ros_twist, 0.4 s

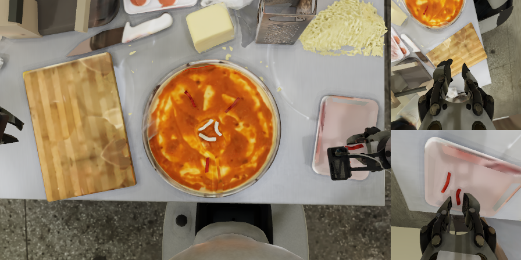R 252 -284 21, -3 21 -98, 99 14 0, 25. L 300 409 282, -15 -41 -90, -94 34 0, 20. Camera 302 11 833, -1 11 -99, 0 -99 -11

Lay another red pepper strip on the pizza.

right_twist: {linear: {x: 0.002, y: -0.003, z: 0.000}, angular: {x: -0.01, y: 0.00, z: -0.02}}
right_gripper: {position: 0.000}
left_twist: {linear: {x: 0.000, y: 0.000, z: 0.000}, angular: {x: 0.00, y: 0.00, z: 0.00}}
left_gripper: {position: 0.021}
